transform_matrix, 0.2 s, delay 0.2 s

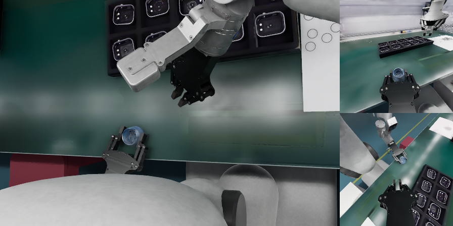R 210 17 123, -49 57 -66, 76 65 0, 12. L 139 170 19, 93 -27 -25, -28 -96 0, 42. Camera 144 -204 702, 6 38 -92, -1 -92 -39
right matrix: -0.428 0.762 -0.487 0.210 0.509 0.648 0.567 0.017 0.747 -0.005 -0.664 0.123; gripper: 0.012
left matrix: 0.242 -0.285 0.927 0.139 -0.077 -0.959 -0.275 0.170 0.967 -0.004 -0.254 0.019; gripper: 0.042

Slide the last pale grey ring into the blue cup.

right matrix: -0.427 0.763 -0.486 0.210 0.510 0.647 0.567 0.017 0.747 -0.005 -0.665 0.123
left matrix: 0.242 -0.285 0.927 0.140 -0.077 -0.959 -0.274 0.170 0.967 -0.005 -0.254 0.019; gripper: 0.070
